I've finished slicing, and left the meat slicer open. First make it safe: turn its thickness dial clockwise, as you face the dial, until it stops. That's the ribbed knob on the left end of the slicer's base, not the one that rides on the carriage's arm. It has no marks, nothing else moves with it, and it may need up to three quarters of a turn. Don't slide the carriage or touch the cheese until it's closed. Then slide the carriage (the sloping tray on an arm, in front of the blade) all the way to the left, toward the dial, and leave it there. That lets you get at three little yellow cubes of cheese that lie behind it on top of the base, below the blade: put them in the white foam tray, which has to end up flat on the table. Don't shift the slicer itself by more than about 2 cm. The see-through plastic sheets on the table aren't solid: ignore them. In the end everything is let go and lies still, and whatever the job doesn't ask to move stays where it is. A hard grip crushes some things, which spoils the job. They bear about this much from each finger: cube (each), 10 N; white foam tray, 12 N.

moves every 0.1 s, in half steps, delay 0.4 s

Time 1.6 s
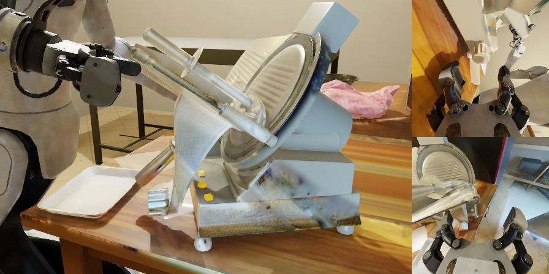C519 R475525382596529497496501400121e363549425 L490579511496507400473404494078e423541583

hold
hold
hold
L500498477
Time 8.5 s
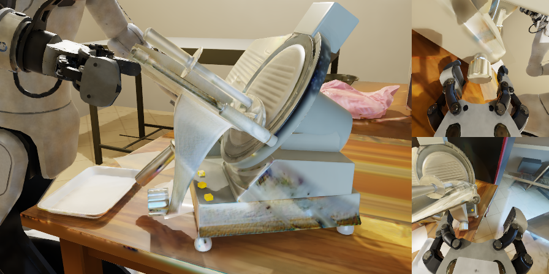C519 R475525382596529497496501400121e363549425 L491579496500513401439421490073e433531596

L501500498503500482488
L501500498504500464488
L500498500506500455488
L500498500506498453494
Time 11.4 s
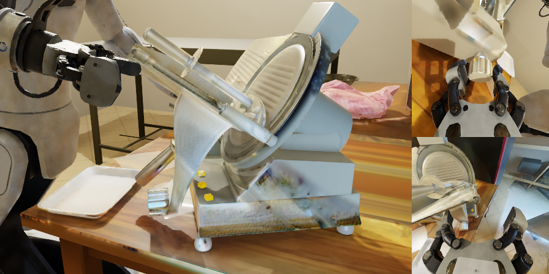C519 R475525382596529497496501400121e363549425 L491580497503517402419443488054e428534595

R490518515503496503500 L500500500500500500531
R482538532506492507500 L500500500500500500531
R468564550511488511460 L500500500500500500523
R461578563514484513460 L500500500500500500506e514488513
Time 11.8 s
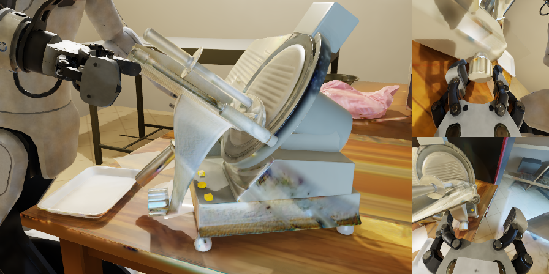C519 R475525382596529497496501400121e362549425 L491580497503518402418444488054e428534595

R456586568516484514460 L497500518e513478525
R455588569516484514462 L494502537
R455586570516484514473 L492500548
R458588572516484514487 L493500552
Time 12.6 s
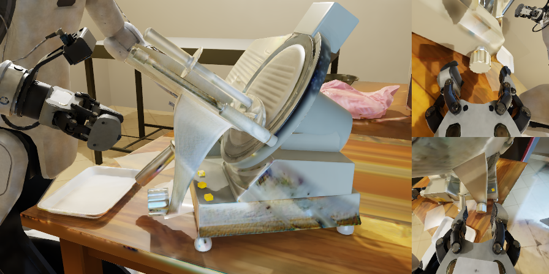C519 R462550403589541519514517402054e347547437 L490579504502518402418444488084e429530601

R513562555516484514500e509502464 L497484518
R534538534511488509500 L500494506
R530514517505492503500 Le510486508
R512502505 Le512486507
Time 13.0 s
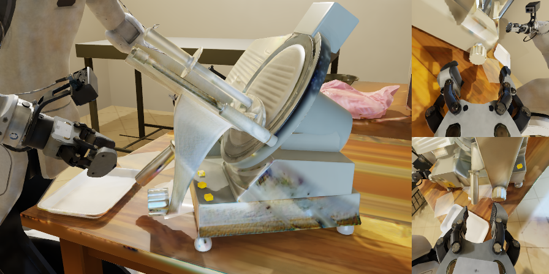C519 R456568418581547536523530408053e342545440 L489575513503518402418444488084e429523608

hold
hold
hold
hold
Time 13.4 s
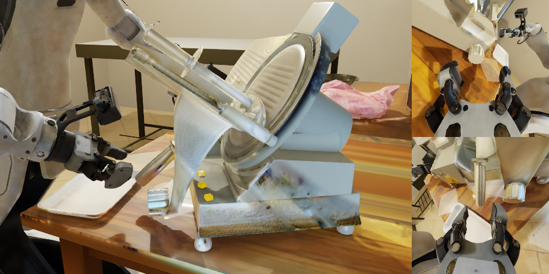C519 R460574424575548544528538412053e344546435 L488573514503517402418444488084e429520610

hold
hold
hold
hold
R515510508
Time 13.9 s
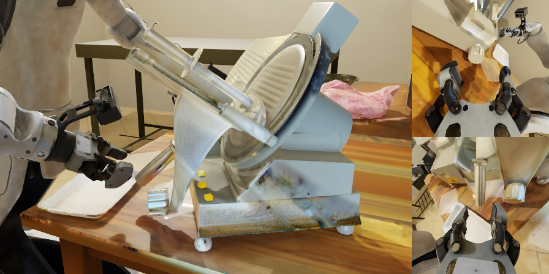C519 R460574424575548545528538412053e345546435 L488573514503517402418444488084e430520611

R528520517
R534524524
R533520522
R531518521500500500493
R530516519500500500493e515504494
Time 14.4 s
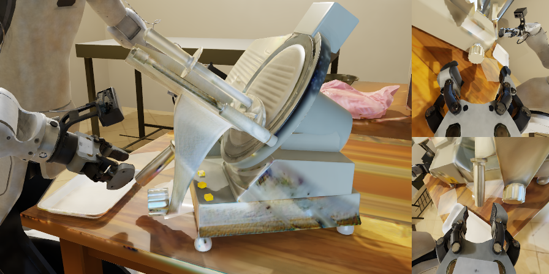C519 R462576424575549544528537412053e346547435 L489573514503517402418444488084e430519611

R518510512500500500484e505500488
R504504505500500500484
R500500500500500500484
R500502500500500500484
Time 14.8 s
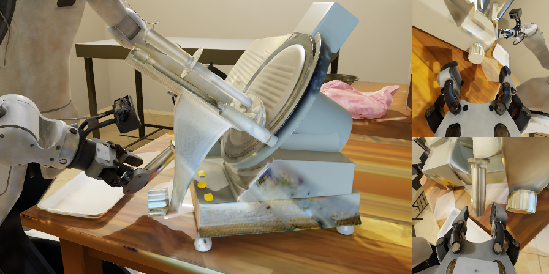C519 R468580428575549544528537412049e350549437 L489573514503517402418444488084e430519611

R498502523500500500484
R495500549500500500484
R493500579502500501492
R491500594504498501492
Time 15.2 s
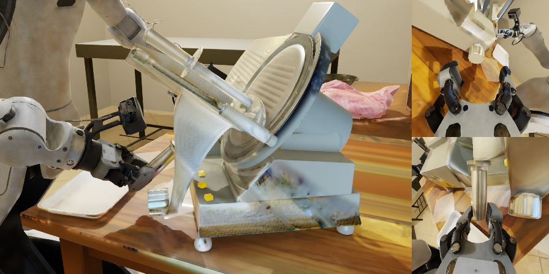C519 R469581429575549545528537412030e351549436 L489573514503517402418444488084e430519611

R490500598504498501492
R490500598
R490500598
R491500596
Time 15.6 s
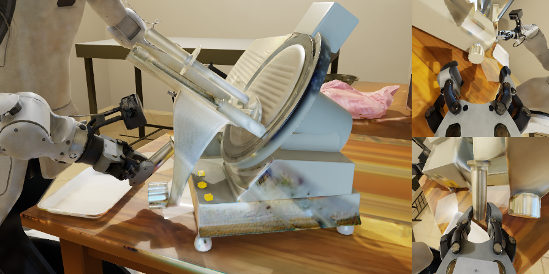C519 R469581438575550543528536411029e349548441 L489573514503517402418444488084e430519611

R492500598
R492500598
R491502588
R493502574
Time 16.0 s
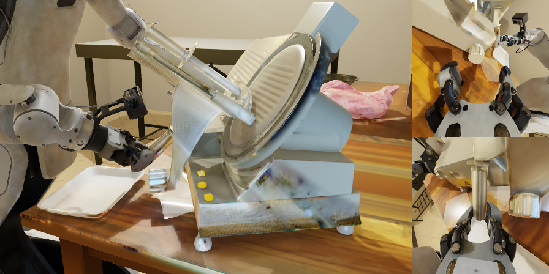C519 R467581455575550544528536411029e344546451 L489573514503517402418444488084e430519611

R494502554
R497502540
R496502532
R497502534
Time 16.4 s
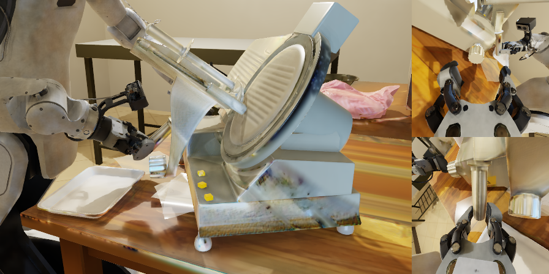C519 R465581471575549544528537411029e341543459 L489573514503517402418444488084e430519611

R498502523
R499500519
R500500500500500500490
R500500500
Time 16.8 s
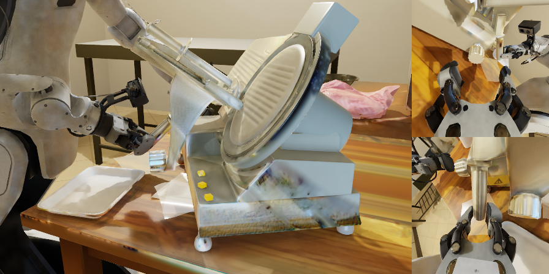C519 R464581478575549544528537411029e339541462 L489573514503517402418444488084e430519611

R500500492
R500500492
R500500494
R500500494
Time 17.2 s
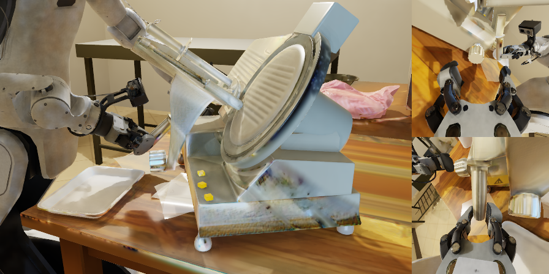C519 R464581478575549543528536411029e339541463 L489573514503517402418444488084e430519611

R500500494
R501500496
R500500500
R499500498500502500524
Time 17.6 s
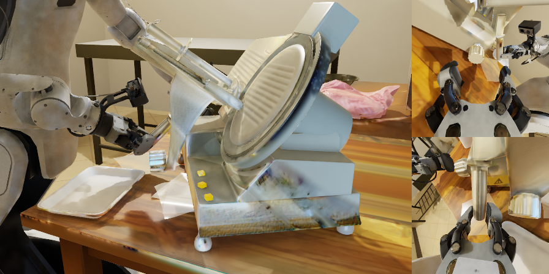C519 R464581478575549544528537411029e339541462 L489573514503517402418444488084e430519611

R499500498500500500524
R477482485500500500518
R457466472
R445460451497502503500
R444462439495502505500
R458470414490502509500
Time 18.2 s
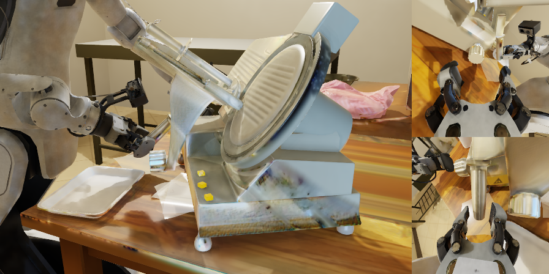C519 R464580477575549544528537411050e338541462 L489573514503517402418444488084e430519611

R471482394483504513500
R489488378479506514500
R500488378480506516500
R518490377480506518492
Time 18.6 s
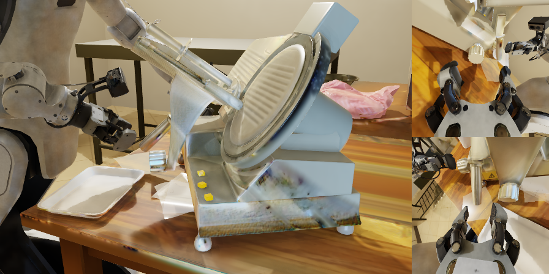C519 R454573467574552543526536411051e332537459 L489573514503517402418444488084e430519611

R533490379480506518492
R551490384480504518484e587534379
R560490388480504518484e591518363
R568492394478502518484
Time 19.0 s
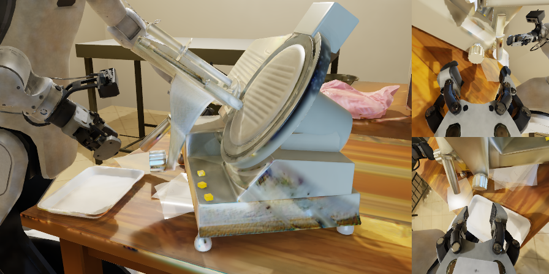C519 R451572445567566533520528406050e336541448 L489573514503517402418444488084e430519611

R574494399481502520490
R579492402481502520495e601460362
R579492402481502520500e593434354
R576496408481502520500
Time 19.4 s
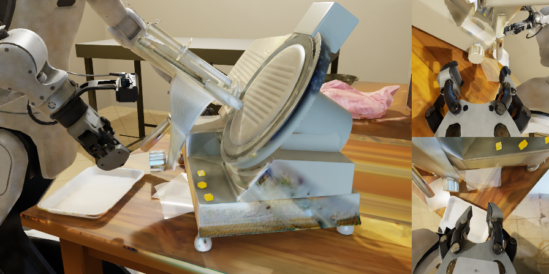C519 R459571422557579522513517402031e352547427 L489573514503517402418444488084e430519611

R579496418484504517500
R587498445489502513500e598448456
R590500465492502508500e596452473
R580502488495500504500
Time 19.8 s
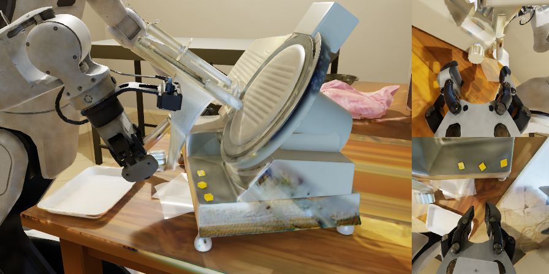C519 R474571403545589510509507401025e372540403 L489573514503517402418444488084e430519611

R569502502
R539502508
R514500505e511488493
Re499490488
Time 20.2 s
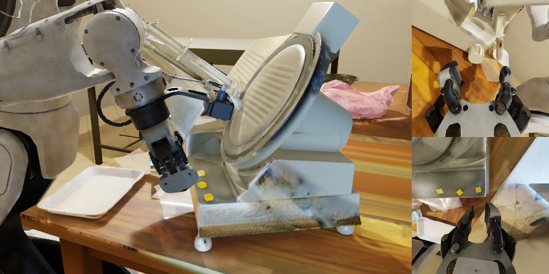C519 R490571393537593503507501400025e390531395 L489573514503517402418444488084e430519611

hold
hold
hold
hold
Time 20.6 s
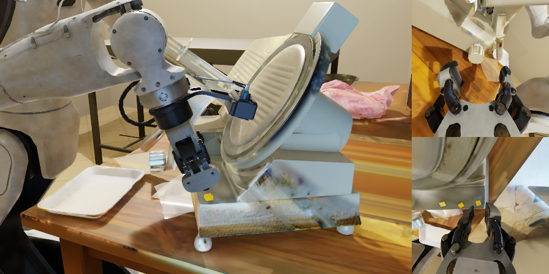C519 R496572393537593503508500400025e397529396 L489573514503517402418444488084e430519611

R505506505
R508510506
R506510507
R506510507e501480481
R508510506e502476477
R503510497
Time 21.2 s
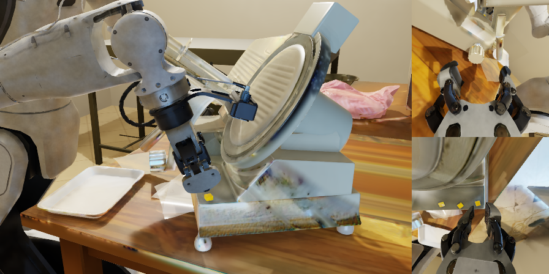C519 R497572394537593503508500400025e397528395 L489573514503517402418444488084e430519611

R502510499
R500514500
R499516502e496488487
R497518503e495484483
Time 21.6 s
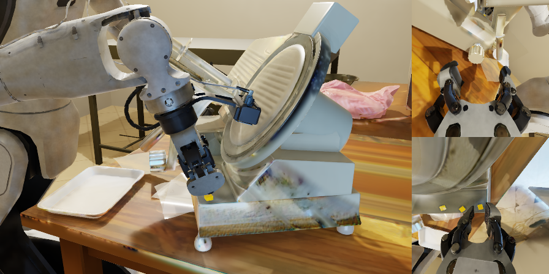C519 R498574395538593503508500400025e397526393 L489573514503517402418444488084e430519611

R496516495
R498516494
R498516499
R500500500
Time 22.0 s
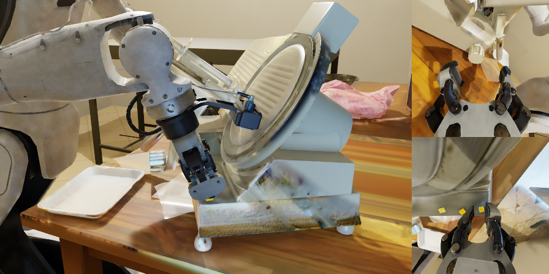C519 R499576396538593504508501400025e397525392 L489573514503517402418444488084e430519611

R500500500500500500500
hold
hold
hold
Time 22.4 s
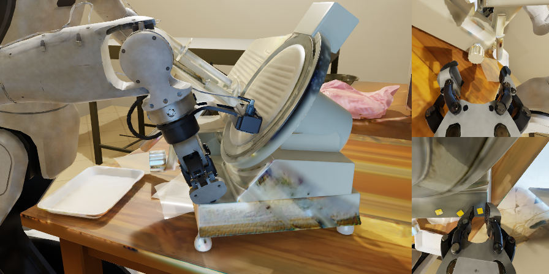C519 R499578395538592503508500400024e397524391 L489573514503517402418444488084e430519611

R498500501
R498500501500500500484
R499500498500500500484
R499498498500500500491
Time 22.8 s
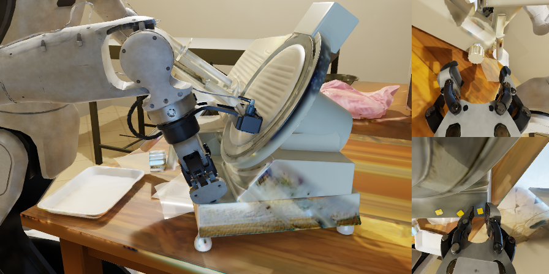C519 R499578395538592503508500400024e397524391 L489573514503517402418444488084e430519611

hold
hold
hold
R498484501
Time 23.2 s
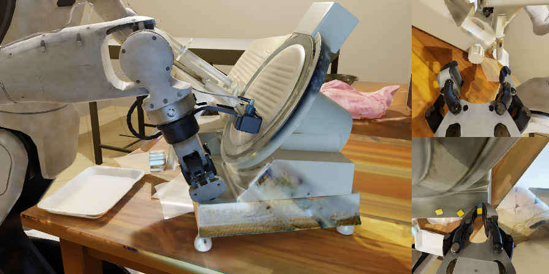C519 R499578395538592503508500400011e397524391 L489573514503517402418444488084e430519611

R496468499
R499460498e498474478
R499464498e497470476
R499480496
R500492500
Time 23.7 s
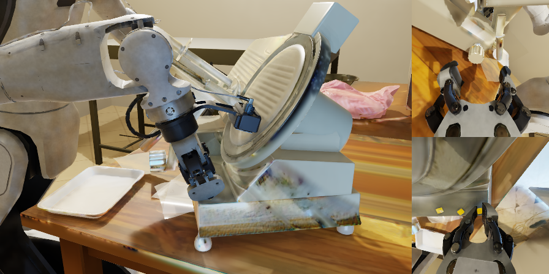C519 R498576395538593503508500400011e397523391 L489573514503517402418444488084e430519611

hold
hold
hold
R466498499
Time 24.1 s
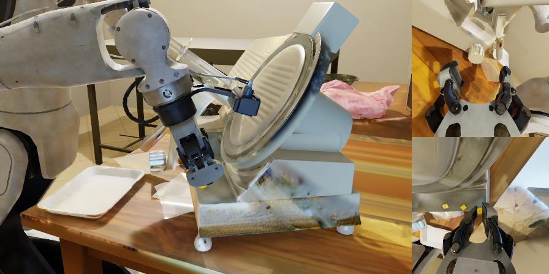C519 R498571395538592503508500400011e396519387 L489573514503517402418444488084e430519611

R435498497
R409506515499502498500
R401512540
R405520568499502498500e415482476
R414522578499504496500e429482482
R421526588501502496500
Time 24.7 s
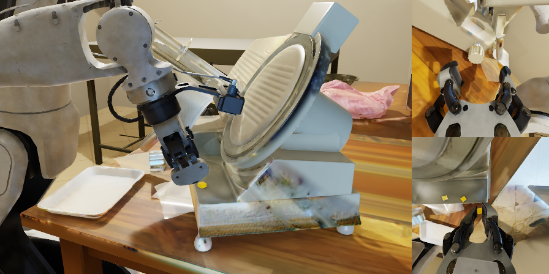C519 R490570395539592503507500400011e389519384 L489573514503517402418444488084e430519611

R424528593501502496500
R427528595501502496500
R427528597501502496500
R427526595501502496500
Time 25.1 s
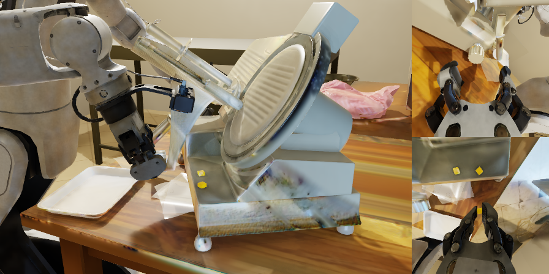C519 R473573408542591501503500400011e373517380 L489573514503517402418444488084e430519611

R428526599501502496500
R434526593501502496500e474542534
R441524587503502497500e472548541
R449528570
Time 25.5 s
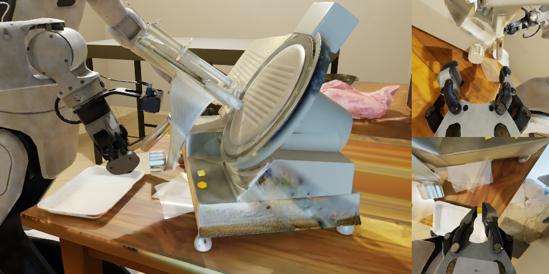C519 R459577425546589499499499400011e366519382 L489573514503517402418444488084e430519611

R457532555504500499500
R471542537e463532539
R475550530e457536547
R480554518
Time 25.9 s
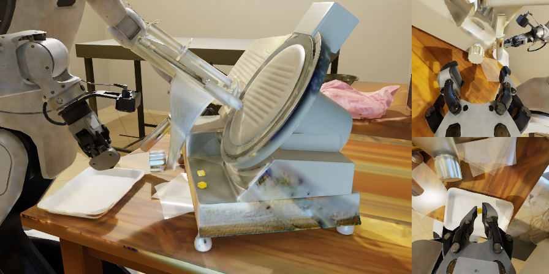C519 R448582441549587497496499400011e361525388 L489573514503517402418444488084e430519611

R485552512
R491532507e480514524
R493514504e484510519
hold
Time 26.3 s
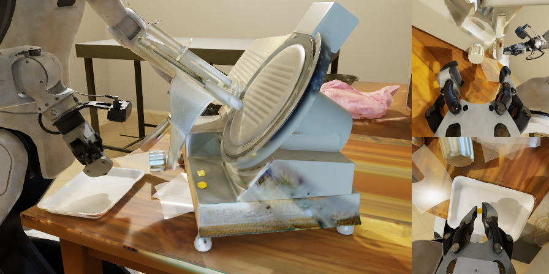C519 R443590448550586498497500400011e355531394 L489573514503517402418444488084e430519611

hold
hold
hold
R502500499499502498514
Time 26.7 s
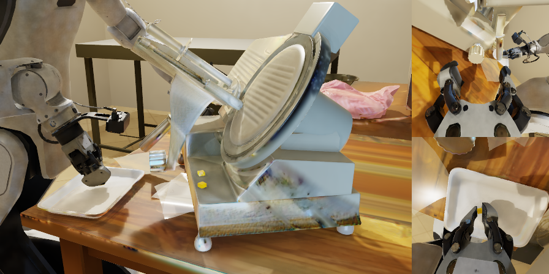C519 R441595449550587499497500400011e352533398 L489573514503517402418444488084e430519611

R502500499500502500514
R502472499500500500509
R503442497e490504509
R521426480499492498500e496500501
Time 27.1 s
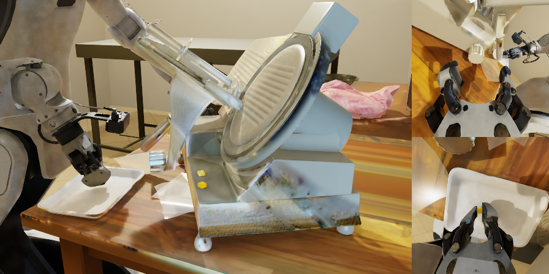C519 R441595449550587498496500400012e351533398 L489573514503517402418444488084e430519611

R532432466501488502500
R555448437498482501500
R573460420498478499500
R578470406496476501500
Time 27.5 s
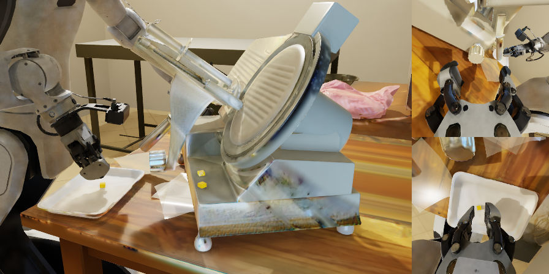C519 R442589448549587499498500400023e352533398 L489573514503517402418444488084e430519611

R578470406496476501500
R579472404496476501500
R578472406496476501500
R578472408497478503500
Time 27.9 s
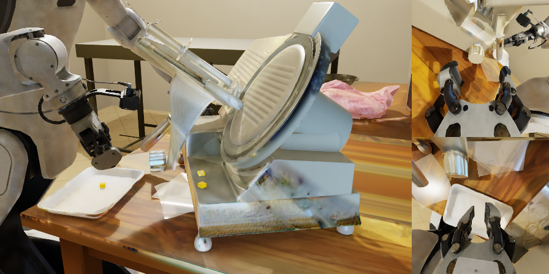C519 R451580438546588508514501401023e356529392 L489573514503517402418444488084e430519611

R581472409497478503500e570476477
R583476423498480501500e576476483
R581478432498482501500
R584488458499488502500
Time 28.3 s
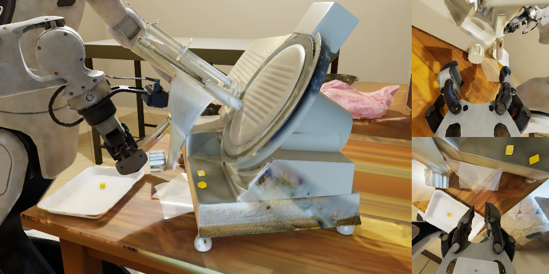C519 R465575421542590515534500406023e366525387 L489573514503517402418444488084e430519611

R589494478500494500500
R576500498e574488511
R561502504e560482506
R534500503
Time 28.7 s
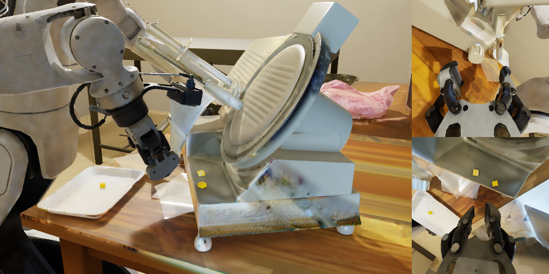C519 R481571407537591520548500412023e380522385 L489573514503517402418444488084e430519611

R513498503
hold
hold
hold
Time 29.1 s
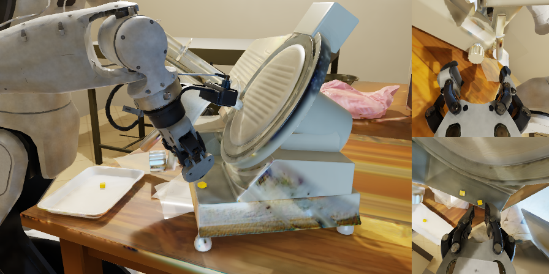C519 R494572406537590521549500413023e392521387 L489573514503517402418444488084e430519611

R503512503
R506522507
R504524507
R499522504
R499518502e502490493
R499520502e502488491
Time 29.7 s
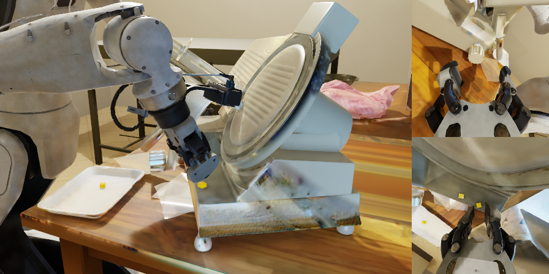C519 R496572406537590521549500413023e394521388 L489573514503517402418444488084e430519611

R499510496
R499504496
R499500498500500500485
R499500498501500502485
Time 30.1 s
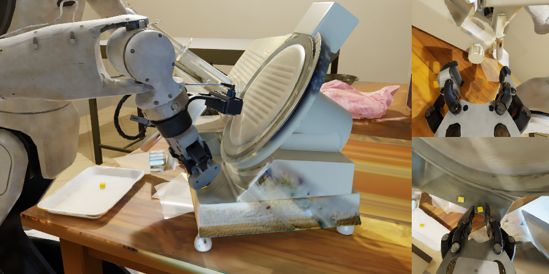C519 R496576408537590522550500413023e394521388 L489573514503517402418444488084e430519611

R499500498501500502491
hold
hold
hold
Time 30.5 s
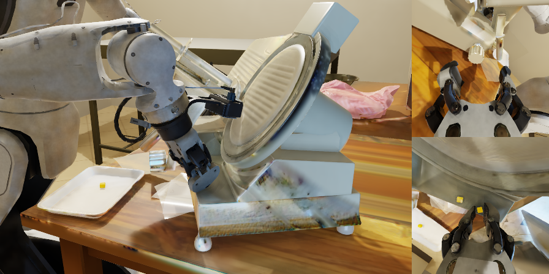C519 R496577407537590521550500413014e394520387 L489573514503517402418444488084e430519611

R498486501
R496470499
R498460494
R498462492
R498476494
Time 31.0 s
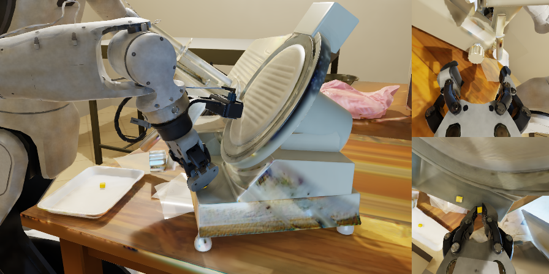C519 R496577407536591521550501413010e395520387 L489573514503517402418444488084e430519611

R501490496e497488490
R501498496e498490492
R500498494
R499498496
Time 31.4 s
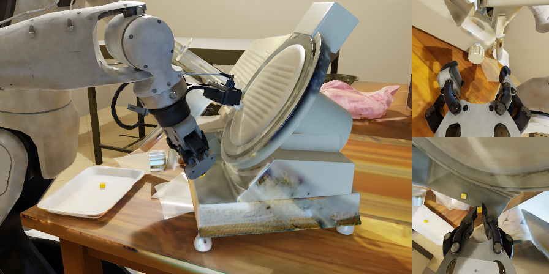C519 R495571407536591522550501413010e394519386 L489573514503517402418444488084e430519611

R499500496
hold
hold
hold
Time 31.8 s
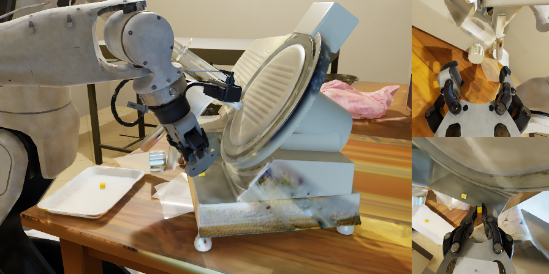C519 R495570407536591522550501413010e394517385 L489573514503517402418444488084e430519611

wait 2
R470498498
R439498496
R410506510499500498500
R397512526
R395522548501500498500
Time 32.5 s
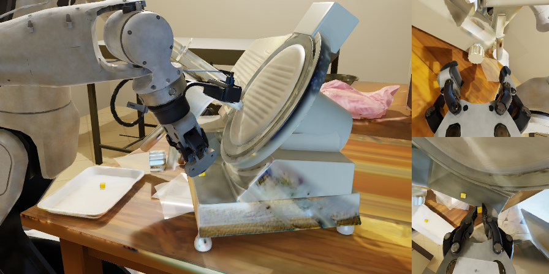C519 R494570407536591522550501413010e392517384 L489573514503517402418444488084e430519611

R402526558
R405530568501500498500
R409530571
R411534574502498499500
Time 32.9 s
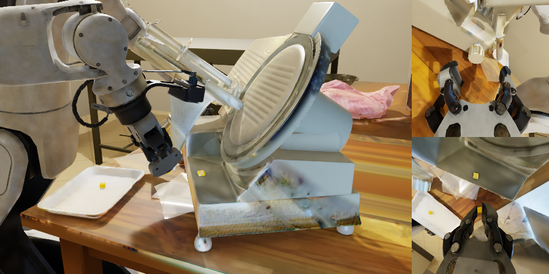C519 R478571410539590521548500413010e377514379 L489573514503517402418444488084e430519611

R412534578503498497500
R416534571
R421532565502500499500
R439532550
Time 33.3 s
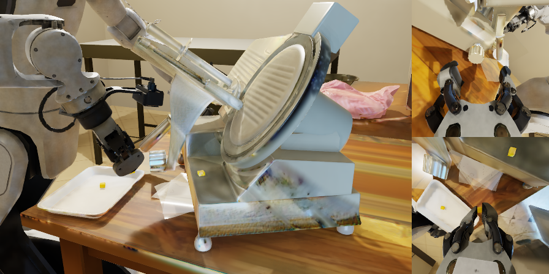C519 R461576422542588521547499412010e364509377 L489573514503517402418444488084e430519611

R450534543504498501500
R464544528
R470550521
R479552514
